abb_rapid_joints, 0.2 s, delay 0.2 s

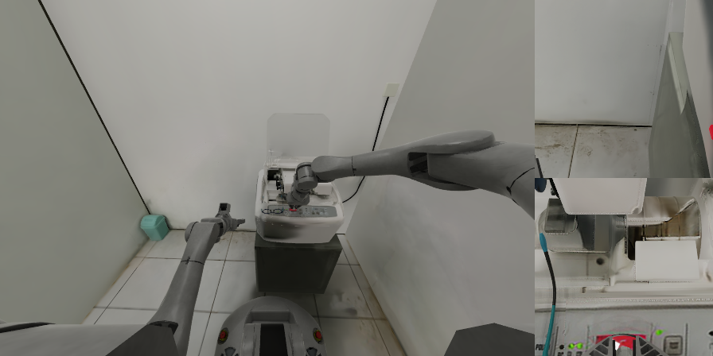R joints 21 -35 -115 -90 139 -13 -52, 523 -125 896, 49 -3 -87, -4 -100 1, 11. L joints 68 -1 1 -103 0 55 0, 509 214 804, 75 -2 -66, -1 -100 2, 119. Base. Camera -115 25 1452, 86 0 -51, 0 -100 1
T_ROB_R: MoveAbsJ [20.7,-35.2,-114.8,-90.2,138.8,-13.2,-52.0], vmax, fine, tool0;
T_ROB_R: g_MoveTo 11.5;
T_ROB_L: MoveAbsJ [68.0,-0.7,0.6,-102.5,-0.2,55.4,-0.2], vmax, fine, tool0;
T_ROB_L: g_MoveTo 118.6;
Set_base [0.0,0.0,0.0];

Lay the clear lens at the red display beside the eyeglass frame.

T_ROB_R: MoveAbsJ [20.6,-34.6,-115.3,-89.8,138.8,-12.6,-51.3], vmax, fine, tool0;
T_ROB_R: g_MoveTo 6.3;
Set_base [-0.1,-0.1,0.0];
